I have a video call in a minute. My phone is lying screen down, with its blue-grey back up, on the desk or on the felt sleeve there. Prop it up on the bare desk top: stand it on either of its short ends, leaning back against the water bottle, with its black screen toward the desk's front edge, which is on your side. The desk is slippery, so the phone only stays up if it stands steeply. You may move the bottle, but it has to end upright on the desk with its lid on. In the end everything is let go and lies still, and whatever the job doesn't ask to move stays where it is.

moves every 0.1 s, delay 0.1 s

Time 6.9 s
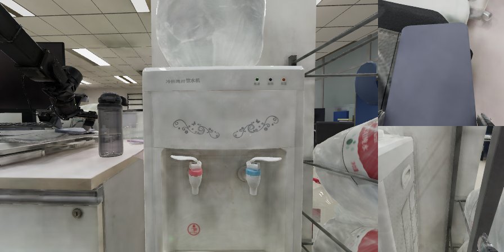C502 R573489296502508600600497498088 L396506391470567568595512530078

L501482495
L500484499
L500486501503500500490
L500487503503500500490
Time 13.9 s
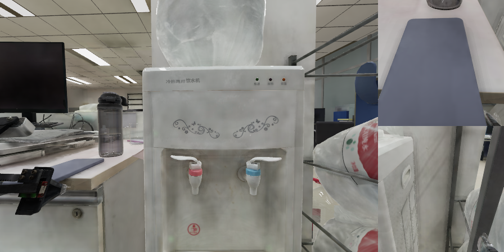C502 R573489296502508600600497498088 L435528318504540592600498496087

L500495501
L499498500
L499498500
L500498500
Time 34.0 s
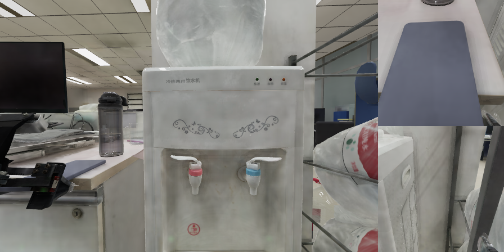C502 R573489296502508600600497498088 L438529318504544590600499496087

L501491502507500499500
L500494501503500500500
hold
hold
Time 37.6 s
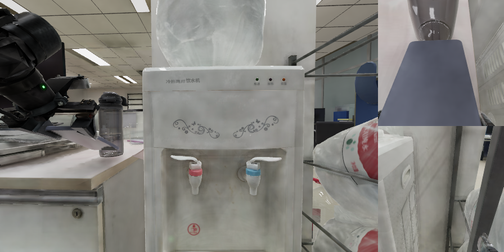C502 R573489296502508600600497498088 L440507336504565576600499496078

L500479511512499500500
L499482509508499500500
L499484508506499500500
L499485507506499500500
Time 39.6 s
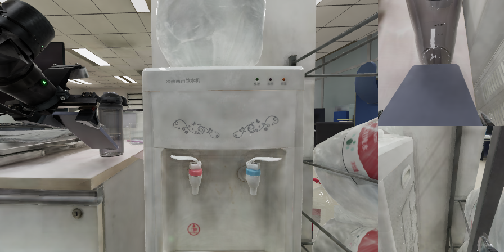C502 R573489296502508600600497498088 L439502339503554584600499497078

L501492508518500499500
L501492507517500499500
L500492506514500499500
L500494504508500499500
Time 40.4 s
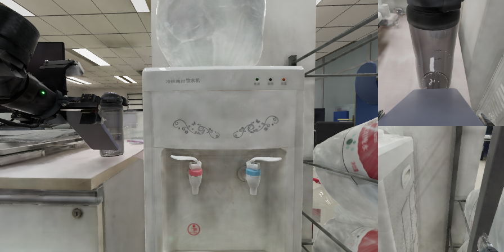C502 R573489296502508600600497498088 L440499342504534594600499497078

hold
L500502499
L500502499
hold
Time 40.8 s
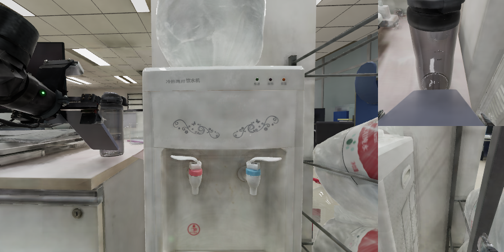C502 R573489296502508600600497498088 L440499342503534594600499497078

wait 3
L501499501502500500500
L501497503504500500500
L500494506509500499500
L500491509513500499500
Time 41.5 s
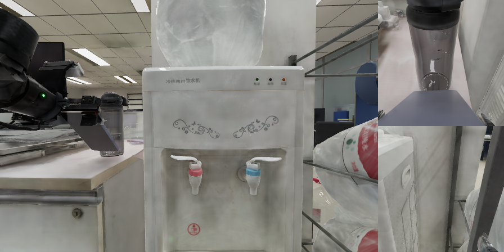C502 R573489296502508600600497498088 L440499342504530595600499497078

L500490508513500499500
L501489506511500499500
L501491503506501500500
L500494502503500500500
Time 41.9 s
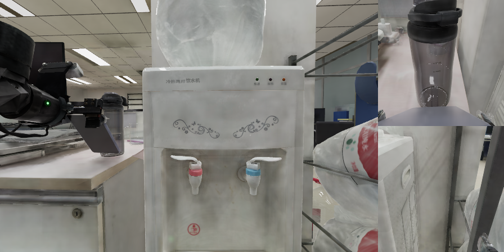C502 R573489296502508600600497498088 L440497344504519598600499496078

L500496501
L500496501
L500497501
L500497501
L500497501
L500497500
L500498500
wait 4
L499497501496501499500
L499495501492501499500
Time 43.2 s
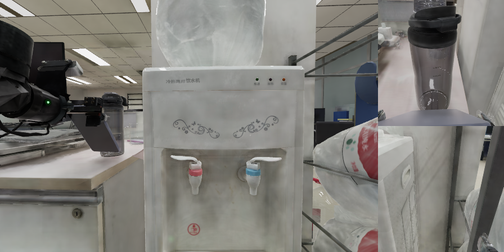C502 R573489296502508600600497498088 L440496345504519598600499497078

L500495502484502499500
L501498502478503498500
L501502503474503498500
L501506503473503498500
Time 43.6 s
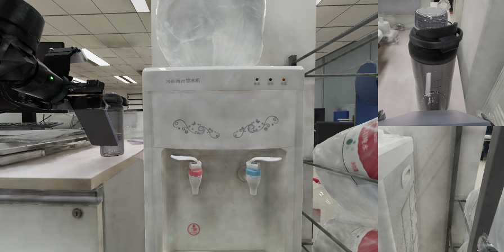C502 R573489296502508600600497498088 L440489348506535593600496495078

L500509503472504498500
L500508503472504498500
L501510505472503498500
L501514504472503498500
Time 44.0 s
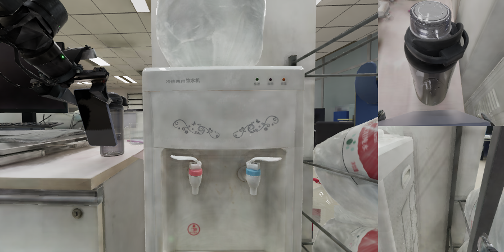C502 R573489296502508600600497498088 L439486353509560579600493494078

L501516502473503497500
L500515501474503497500
L501516501476503498500
L502517500477502498500
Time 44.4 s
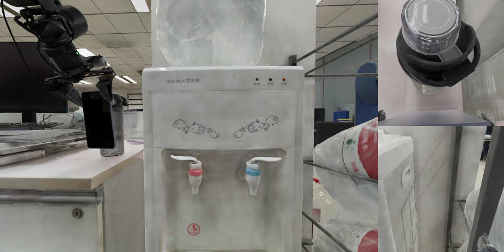C502 R573489296502508600600497498088 L439488358513578561599489494078

L502520498483502498500
L502520496488501498500
L502517496492501499500
L502511496495501499500
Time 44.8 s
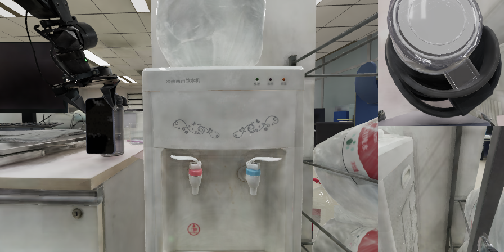C502 R573489296502508600600497498088 L439492361514585551599488495078

L502510496496501499500
L502512497496501499500
L502513499496501499500
L502512498496501499500
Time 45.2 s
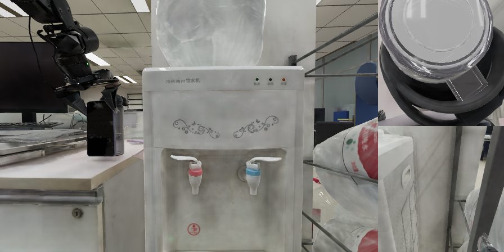C502 R573489296502508600600497498088 L439495361513585550599488495078

L502510498496501499500
L502507497497501499500
L502506496497501499500
L502506495497501499500
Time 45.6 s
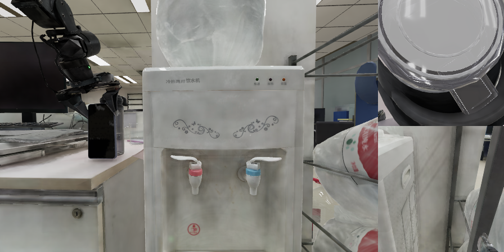C502 R573489296502508600600497498088 L439495362514585550599487494078

L502506495497501499500
L502506495497501499500
L502506495497501499500
L501506495497501499500
L501505496497500499500
L500504497
L500502497
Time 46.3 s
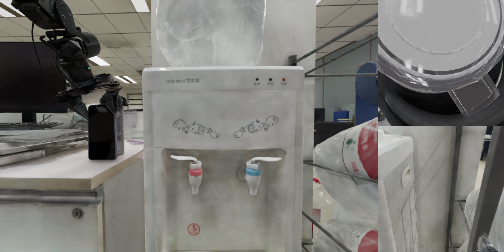C502 R573489296502508600600497498088 L439496362515586549599487494078

L500502497
L500502498
L500502498
L500502498
hold
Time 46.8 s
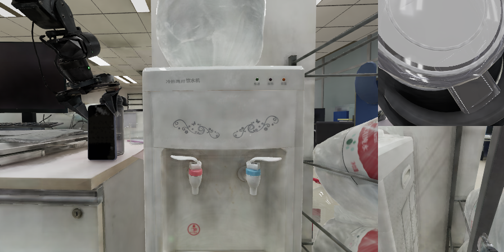C502 R573489296502508600600497498088 L439496361515586549599487494078

hold
hold
L500501499499500500514
L500501499499500500510
L500501500500500500507
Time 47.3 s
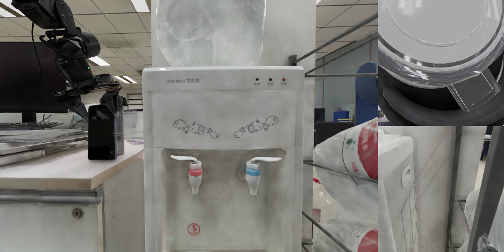C502 R573489296502508600600497498088 L440497361515587547599486494086

L499498502
L499498502
L500498502
L499494499
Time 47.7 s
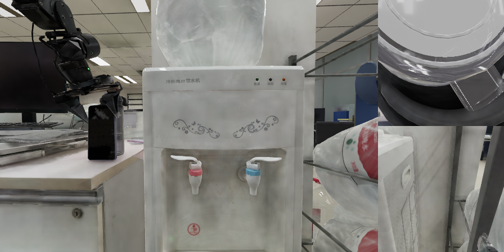C502 R573489296502508600600497498088 L439497361515587547599486494087

L498490496
L497482486
L496476478
L497478473
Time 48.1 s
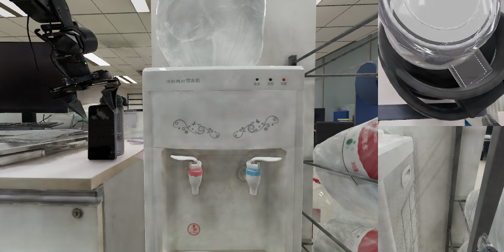C502 R573489296502508600600497498088 L439491357515586548599486494087

L498485474
L499491477
L499493481
L499494485
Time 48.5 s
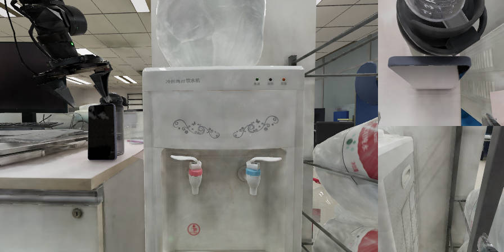C502 R573489296502508600600497498088 L438487349515586548599486494087

L499496490
L499497491
L500497491
L500496490
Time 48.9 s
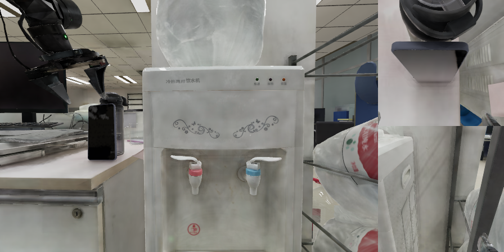C502 R573489296502508600600497498088 L438485346515586548599486494087

L500496491
L500497491
L500497492
L500498494
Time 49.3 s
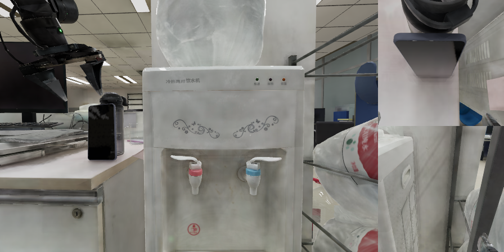C502 R573489296502508600600497498088 L437484343515586549599486494087

L500499497
L500500498
L500500498
L500500498
L500500498
hold
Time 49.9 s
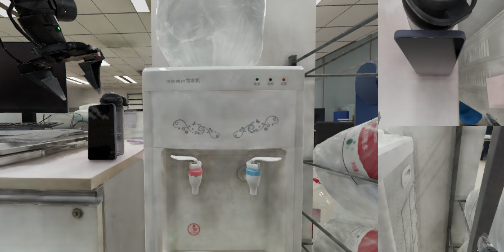C502 R573489296502508600600497498088 L437484343515586548599486494087

hold
hold
hold
hold
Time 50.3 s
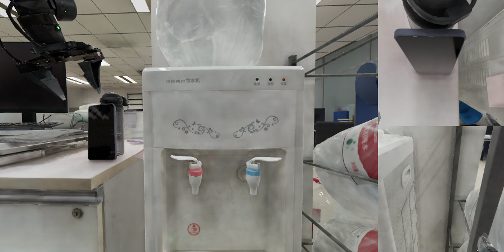C502 R573489296502508600600497498088 L437484343515586548599486494087

hold
hold
hold
hold
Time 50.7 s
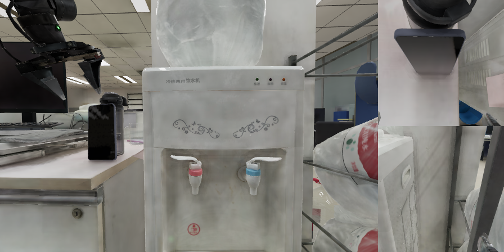C502 R573489296502508600600497498088 L437484343515586548599486494087

hold
hold
hold
hold
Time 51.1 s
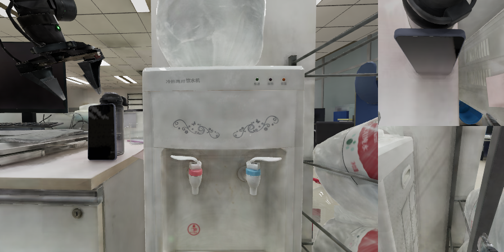C502 R573489296502508600600497498088 L437484343515586548599486494087

done
